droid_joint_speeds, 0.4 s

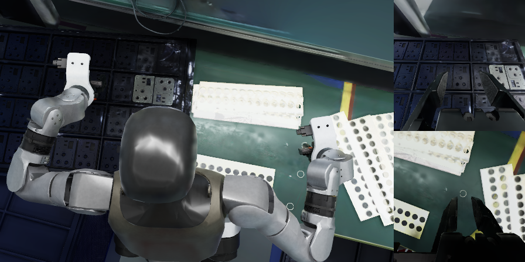R joints 18 -41 -34 -29 7 69 54, 171 -317 48, 49 11 -87, 20 -98 -1, 24. L joints -18 56 4 -22 -90 62 41, 314 215 99, 71 -3 -70, -4 -100 0, 57. Camera -133 -55 1151, 29 1 -96, 4 -100 0

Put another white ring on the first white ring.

[-0.04, 0.06, 0.10, 0.14, -0.04, -0.16, -0.07, 0.72, 0.00, 0.00, 0.00, 0.00, 0.00, 0.00, 0.00, 0.31]
